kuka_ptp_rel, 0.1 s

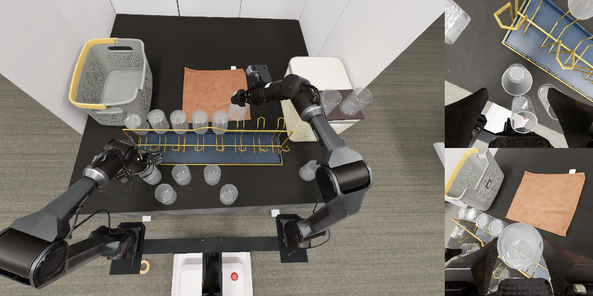R joints 15 104 -94 29 55 -15, 443 -118 271, 41 52 -75, 38 -84 -38, 66. L joints -18 79 -47 6 55 -52, 236 243 141, 13 5 -99, 48 -87 2, 97. Camera 0 0 850, 40 -6 -92, -5 -100 4

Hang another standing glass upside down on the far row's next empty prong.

R: PTP_REL {A1 -0.03, A2 0.98, A3 -1.23, A4 -0.63, A5 0.66, A6 -2.04}
R: GRIP(54.9)
L: PTP_REL {A1 0.13, A2 0.06, A3 -0.14, A4 -0.21, A5 0.07, A6 0.41}
L: GRIP(98.3)
